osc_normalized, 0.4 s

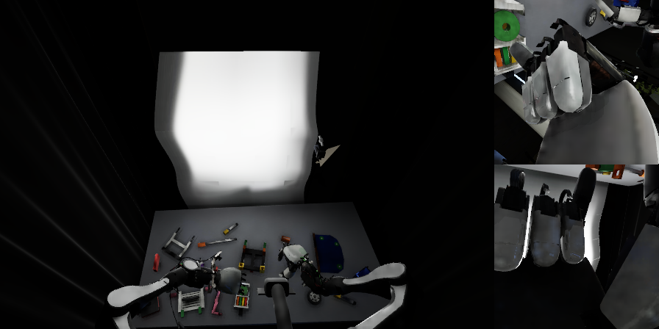R 373 -101 91, 2 72 -69, -100 0 -4, 50, tips 30 112 76, 32 37 83, 25 75 10, 40 75 -2, 55 74 -18. L 300 133 102, -25 4 -97, -14 -99 -1, 49, tips 33 -112 71, 34 -37 74, 16 -73 11, 30 -72 -4, 44 -72 -18. Camera -56 55 1193, 70 -2 -71, -4 -100 -2

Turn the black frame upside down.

[0.040, 0.284, -0.039, -0.029, 0.154, -0.168, 0.38, 0.007, -0.052, -0.006, 0.003, 0.047, -0.011, 0.000, 0.000, 0.000, 0.000, 0.000, 0.000, 0.000, 0.000, 0.000, -0.024, 0.189, 0.078, -0.002, -0.002, -0.001, -0.18, 0.000, 0.000, 0.000, 0.000, 0.000, 0.000, 0.000, 0.000, 0.000, 0.000, 0.000, 0.000, 0.000, 0.000, 0.000]
